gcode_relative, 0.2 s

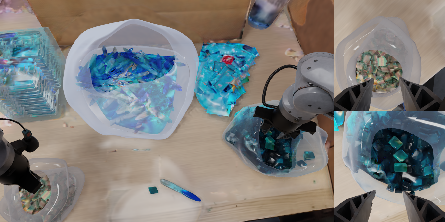R 351 -333 150, 0 -1 -100, -46 -89 0, 32. L 307 279 175, 0 0 -100, -68 -73 0, 30. Camera 97 -15 843, 46 -7 -88, -14 -99 0

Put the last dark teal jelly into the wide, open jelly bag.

T1 G91 G1 X1.4 Y0.2 Z-2.2 A-0.2 B0.1 C0.6 S32.2
T2 G91 G1 X0.0 Y0.0 Z0.0 A0.0 B0.0 C0.0 S29.4
